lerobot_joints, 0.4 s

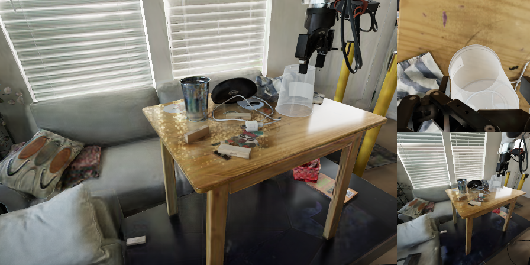R joints -18 -16 9 -125 2 110 -9, 471 -62 133, 0 0 -100, 0 100 0, 87. Camera 147 599 310, 71 -52 -48, -62 -78 -7
{"j1.pos": -17.6, "j2.pos": -15.5, "j3.pos": 9.1, "j4.pos": -124.9, "j5.pos": 2.4, "j6.pos": 110.4, "j7.pos": -8.5, "grip.pos": 100}

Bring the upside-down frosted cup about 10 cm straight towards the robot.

{"j1.pos": -17.5, "j2.pos": -13.4, "j3.pos": 9.5, "j4.pos": -124.0, "j5.pos": 2.2, "j6.pos": 111.3, "j7.pos": -7.8, "grip.pos": 100}
